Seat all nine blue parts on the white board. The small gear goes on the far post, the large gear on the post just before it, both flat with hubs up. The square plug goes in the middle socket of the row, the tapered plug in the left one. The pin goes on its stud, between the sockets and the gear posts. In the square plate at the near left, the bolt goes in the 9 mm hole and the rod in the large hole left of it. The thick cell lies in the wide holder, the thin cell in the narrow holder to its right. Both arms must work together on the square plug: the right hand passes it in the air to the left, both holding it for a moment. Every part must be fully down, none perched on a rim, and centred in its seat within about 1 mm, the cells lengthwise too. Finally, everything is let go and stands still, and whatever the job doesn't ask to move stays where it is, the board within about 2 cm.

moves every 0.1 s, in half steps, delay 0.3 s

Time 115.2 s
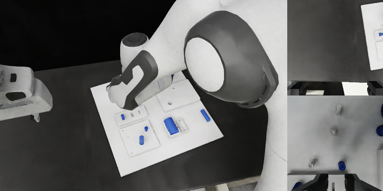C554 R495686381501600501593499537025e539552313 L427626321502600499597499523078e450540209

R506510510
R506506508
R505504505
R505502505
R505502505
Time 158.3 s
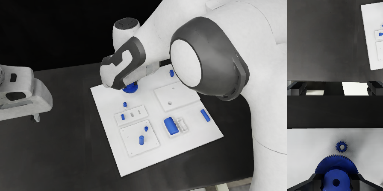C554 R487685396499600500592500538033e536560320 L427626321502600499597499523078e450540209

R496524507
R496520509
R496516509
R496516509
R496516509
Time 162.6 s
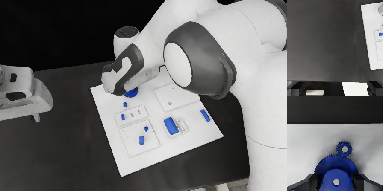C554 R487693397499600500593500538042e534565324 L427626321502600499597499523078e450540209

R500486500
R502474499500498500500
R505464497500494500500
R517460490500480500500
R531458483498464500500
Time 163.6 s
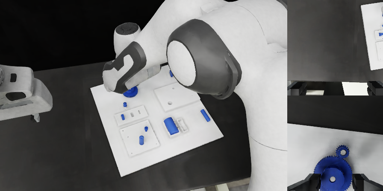C554 R489690398500600502585499552042e536562322 L427626321502600499597499523078e450540209

R577472447499458504500
R578474445499456504500
R564478450499462504500
R575478449500460502500
R582480446500456502500
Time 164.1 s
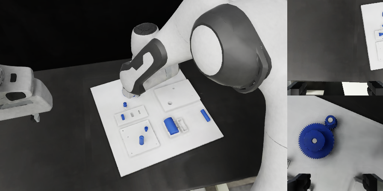C554 R503688393501600500568499573070e544556320 L427626321502600499597499523078e450540209

R568480451500462502500
R575480449501460502500
R581482448501456502500
R566482453501464502500
R575484449501462502500
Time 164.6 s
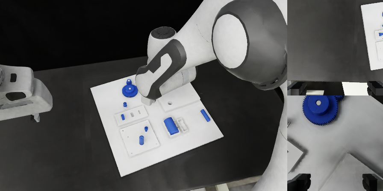C554 R516687388501600500549500587070e551552317 L427626321502600499597499523078e450540209

R579484448501456502500
R566484453501462502500
R574486451500460502500
R579486448500456502500
R566486453501464502500
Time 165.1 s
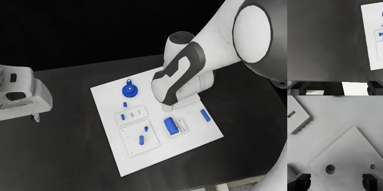C554 R528687383501600500528500596070e557549315 L427626321502600499597499523078e450540209

R572488450501462502500
R575490449502458500500
R563490454502462500500
R561492456502462500500
R552492457502464500500
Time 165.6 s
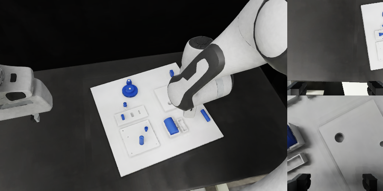C554 R541687378500600499507501600070e563547312 L427626321502600499597499523078e450540209

R547494460502464500500
R536492464501472502500
R531492469501472502500
R526494469502472500500
R524494471502472500500
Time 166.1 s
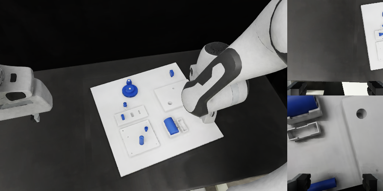C554 R551689374500600500486500599070e568546311 L427626321502600499597499523078e450540209

R521494472502474500500
R521494474500478500500
R518498476500478500500
R518500476501478502500
R514502477501482502500
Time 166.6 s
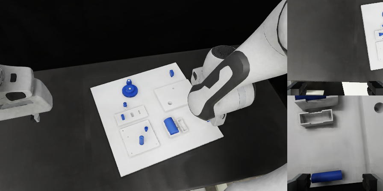C554 R555690372500600500472500596070e570545310 L427626321502600499597499523078e450540209

R512500478501486502500
R507500481500490502500
R504498483500494502500
R504498483
R504498483
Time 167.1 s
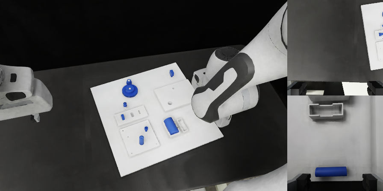C554 R558690371501600500463500593070e571545310 L427626321502600499597499523078e450540209

R504498483
R504498483
R504498484
R502496490
R501494494
R499494498
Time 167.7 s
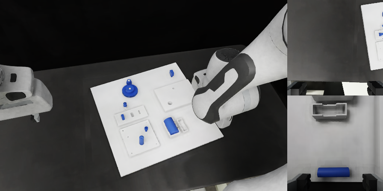C554 R558690370500600500462500592070e572545310 L427626321502600499597499523078e450540209

R499494498
R499494498
R500494498
R500494498
R500494498
R500494498
R500494500
R500494500
R500494500
R500496498
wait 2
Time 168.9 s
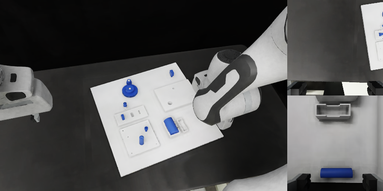C554 R558690369500600500461500592070e572545310 L427626321502600499597499523078e450540209

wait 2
R500504500
R500510500
R500514500
R500520500
R500524500
R500528502
R497526503
R497524503
R497520505
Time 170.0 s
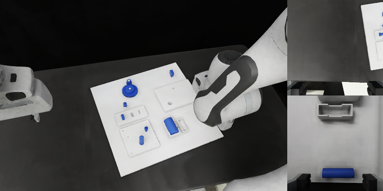C554 R558691368499600500461499592070e572545310 L427626321502600499597499523078e450540209

R496518507
R496516507
R496516507
R496516507
R496516507
R496516507
R496516507
R496512507
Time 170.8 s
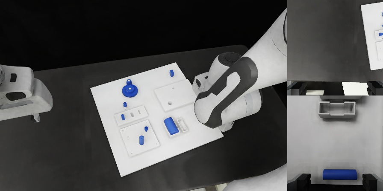C554 R559692368499600500460499592070e572546311 L427626321502600499597499523078e450540209

R498508508
R500504508
R502502509
R500500506
R500500506
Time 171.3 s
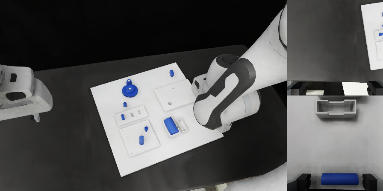C554 R558694368499600500461500592070e572547312 L427626321502600499597499523078e450540209

R500500506
R500500506
R500500506
R501500504
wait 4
R500502502500498500460
R500500500500498500460
R500500500500500500460
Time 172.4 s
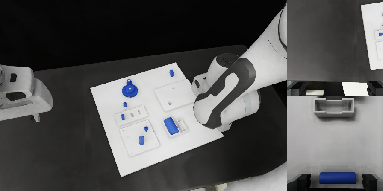C554 R558694368499600500461500592070e572547313 L427626321502600499597499523078e450540209

R500500500500500500460
R500500500500500500460
R500500500500500500460
hold
hold
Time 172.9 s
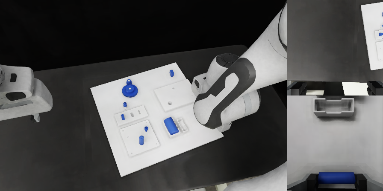C554 R558694369500600500461500592048e572547313 L427626321502600499597499523078e450540209

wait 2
R500490500
R498478500
R480466491
R460452480
R439450464
R432452452
R434458444
R456466452497504497490
R464474456497504497490
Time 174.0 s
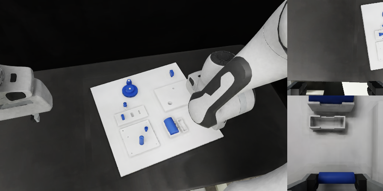C554 R551690369498600502460498592048e570546311 L427626321502600499597499523078e450540209

R473478460497504495490
R474482463497504495490
R476484465497504497490
R479484468
R486484472
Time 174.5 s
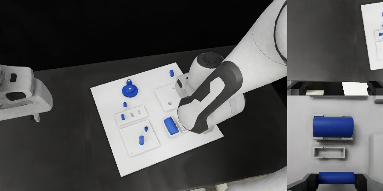C554 R541688364498600502461498592048e566543306 L427626321502600499597499523078e450540209

R490488473
R492492473
R490494473
R492496475
R497496479
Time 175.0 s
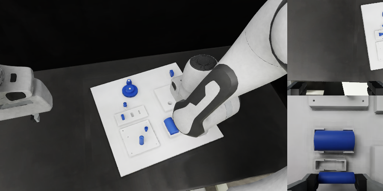C554 R537688361498600501461498592048e564543306 L427626321502600499597499523078e450540209

R502494484
R508494485
R509494488
R509494488
R507494487
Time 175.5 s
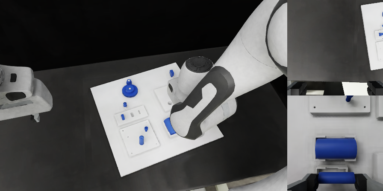C554 R534688360498600501462499592048e563543306 L427626321502600499597499523078e450540209

R507494487
R507494487
R507494487
R505494487
R505494487
R504492491
R506490493
R505490495
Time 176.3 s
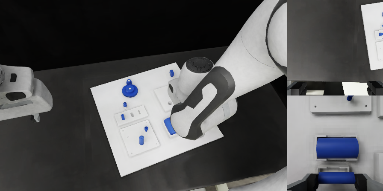C554 R535688359498600500462499593048e563543306 L427626321502600499597499523078e450540209

R505490495
R505490495
R506492493
R506492493
R506492493
R503490495
R503490495
R503492495
R503492497
R503494497
R503494497
R503494497
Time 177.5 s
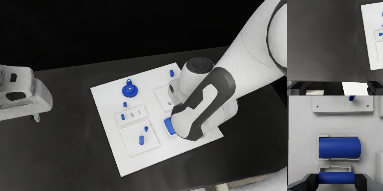C554 R535688358499600500462499593048e563542305 L427626321502600499597499523078e450540209

R503494497
R503494497
R503494497
R501496496
hold
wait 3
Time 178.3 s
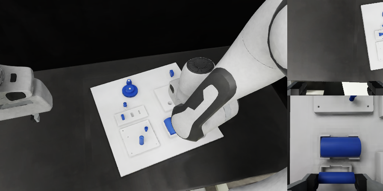C554 R536687358499600501462499593048e563542304 L427626321502600499597499523078e450540209

R500506500
R500512502
R500516502
R500522502
R497528503
R497530503
R494528507
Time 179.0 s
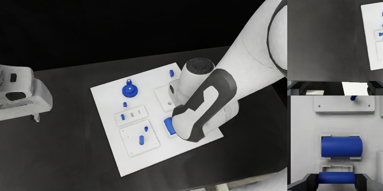C554 R536687358500600501462499592048e562542304 L427626321502600499597499523078e450540209

R494524509
R493520513
R493518513
R492516515
R492516515
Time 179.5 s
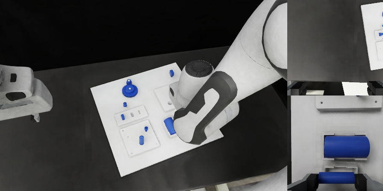C554 R536689357501600500462501593048e562543306 L427626321502600499597499523078e450540209

R492516515
R492516515
R492516515
R493516513
R494512509
R497508505
R498502501
hold
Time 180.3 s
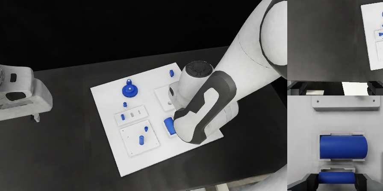C554 R536691358500600500462500593048e562544308 L427626321502600499597499523078e450540209

hold
hold
R500504500
R500510498
R500510498
R500508498
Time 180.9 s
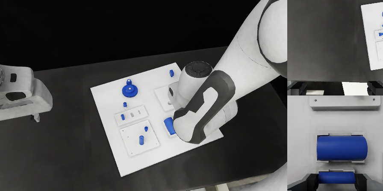C554 R535692358499600500462500593048e562545309 L427626321502600499597499523078e450540209

R499504498
hold
hold
hold
R500500500500500500514
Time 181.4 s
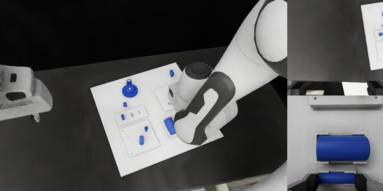C554 R535693358499600500462499593048e561545310 L427626321502600499597499523078e450540209

R500498498500500500510
R500498498500500500510
hold
hold
hold
R500490500 L508504508505508497500
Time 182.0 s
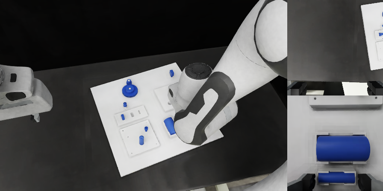C554 R535693358499600500462499593058e562545310 L427626321502600499597499523078e450539209

R500482500 L519508515509516496500
R499472514496500507500 L541520533517530492500
R499464527494502515500 L561532546522538487500
R505462545491502518500 L573544554522540485500
R511464556491500518500 L575550556520538486500
R510470558490500516500 L573552555517534488500
R502476565489498518481 L570552557517532488500
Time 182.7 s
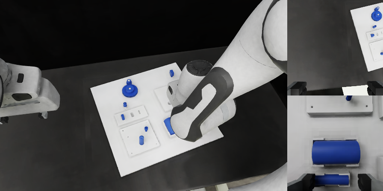C554 R533690360494600500463498593058e564545310 L432627326505600507599495510078e448539210

R493482568489498520481 L570554559517532490500
R490488574488498522495 L570556559517532490500
R489490578488500522508 L570558559515532489500
R488492580486500523500 L570560559515532489500
R488494581486498523500 L567560560515532491500
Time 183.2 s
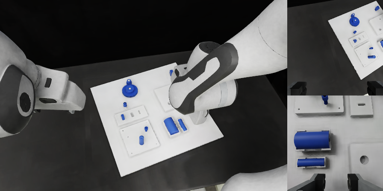C554 R535685372485599497465497594034e572545310 L446634336514597518599489488078e442536219

R485494583487498526500 L564560564517532492500
R485494585487498526500 L563562568517532492500
R483494582489498526500 L560564567516532494500
R484492589489498528500 L550568562518534494500
R482492595488500530500 L545572559520536495500
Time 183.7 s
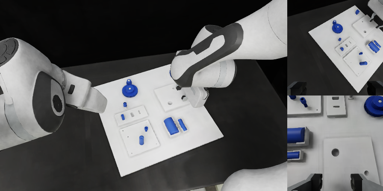C554 R535683386476597493467498594039e579551316 L459643344525594525593484467078e439533235

R483492584489500528500 L530564551519530499500
R483494582489498528500 L516556541516524502500
R483494576489498528500 L508544535512518503500
R482494570491498529500 L501534527510514502500
R484492556492498525500 L499526520508510502500
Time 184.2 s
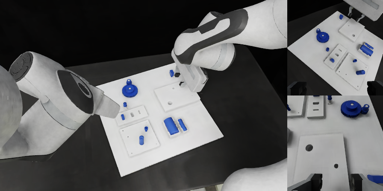C554 R534683402466593490469499595039e584559324 L469653352537588528583482447078e443534252

R484492546494498525500 L500518516506506501500
R484490539494496523500 L501514513
R485488535494496523500 L499510510
R486486531494496523500 L499510510
R486486530495498521500 L500510508
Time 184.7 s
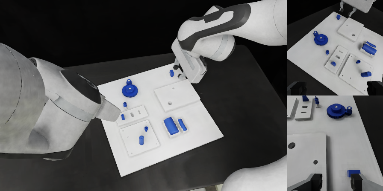C554 R533684412457589487470500595039e588567330 L470657354539587530579485441078e447535258

R488484522495498519500 L500510508
R489486520495496519500 L500510508
R489488518495496519500 L500510508
R489488518497496520500 L500510508
R490486516498496518500 L500510506
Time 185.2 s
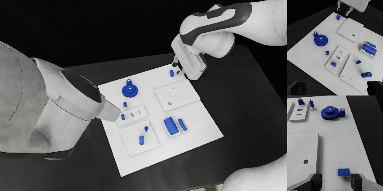C554 R532685416452587485471501596039e589572333 L470657354539587531579485440078e447535259

R489484512498496516500 L500508506
R490480508499496514500 L499504504
R490478506499496514500
R491476504499496512500
R491476504499496512500
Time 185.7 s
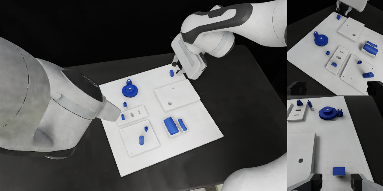C554 R532687418450585484471501596039e590575334 L470658355539587531579486440078e448535260

R491478502499496512500
R491478502499496512500
R491478502499496512500
R491478502499496512500
R491478502499496512500
R493480502499496510500
R497486503500498508500
R500494502
hold
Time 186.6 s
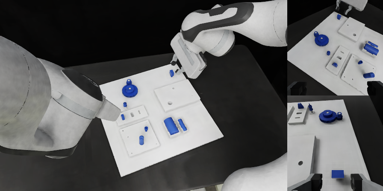C554 R531685418447583483470500595039e591576334 L470658356539587531579486440078e448535261

hold
hold
hold
hold
hold
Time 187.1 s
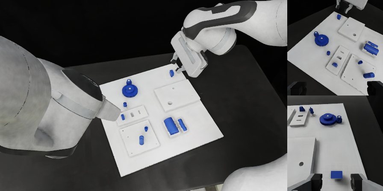C554 R531684419445582483469499595039e592576334 L470658356539587531579486440078e448535261

hold
R500512500
R498524500
R498536500
R498542500
R501542502
R502538507
R504532509503502495500
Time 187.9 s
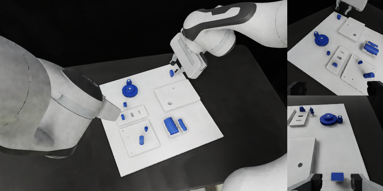C554 R530686418444581482469500595039e592577335 L470658356539587531579486440078e448535261

R504528509504502493500
R504528509504502493500
R502530509506502491500
R501532511506502491500
R502528509506502491500
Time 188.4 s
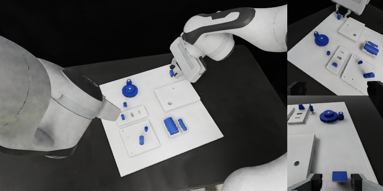C554 R530690417442579480469501595039e593581336 L470658356539587531579486440078e448535261

R502522509506500491500
R502516509506500491500
R504514509504500491500
R504514509504500491500
R502514509504500491500
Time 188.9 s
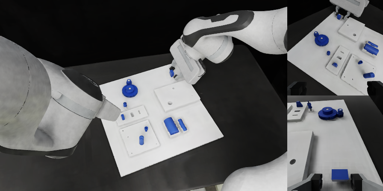C554 R530693418442579481470501595039e593583337 L470658356539587531579486440078e448535261

R502514507504500491500
R502514507504500491500
R502514507504500491500
R502514507504500491500
R502514507504500491500
R502510507504500491500
R501506504504500493500
hold
R506498501
R506498500
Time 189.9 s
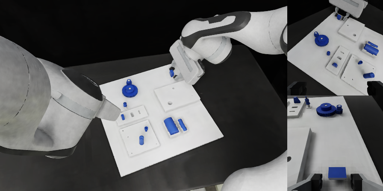C554 R530695419444581482470500595039e592583337 L470658356539587531579486440078e448535260

R506498500
R506498500
R506498500
R506498500
R504498499
R504496499
R504496499
R504496499
R504496499
R504496499
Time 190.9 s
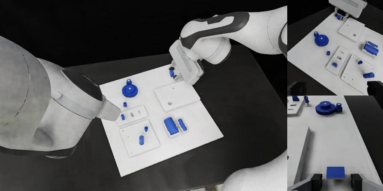C554 R530695419444581483470499595039e591583338 L470658356539587531579486440078e448535260

R502496499
R503496497
R503496497
R503496497
R501496496
R501496496
R501496496
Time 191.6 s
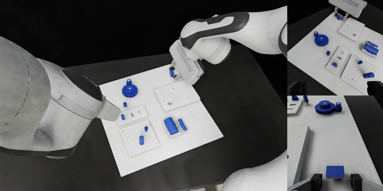C554 R530695419445582483470500596039e591583338 L470658356539587531579486440078e448535260

R501498496
R501498496
R501498496500500500462
R501498496500500500462
R501498496500500500479
R501498496500500500481
R501498496500500500481
R501498496500500500481
R501498496
